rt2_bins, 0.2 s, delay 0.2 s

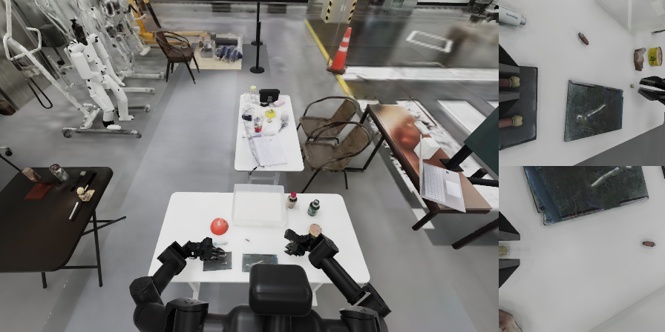R 438 -143 40, 15 48 -87, 96 -30 0, 20. L 398 228 26, 11 -81 -57, -99 -13 -1, 20. Camera -51 77 1263, 68 1 -74, 4 -100 2

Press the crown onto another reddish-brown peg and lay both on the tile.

0 128 128 128 128 128 128 205 129 130 139 128 127 128 202
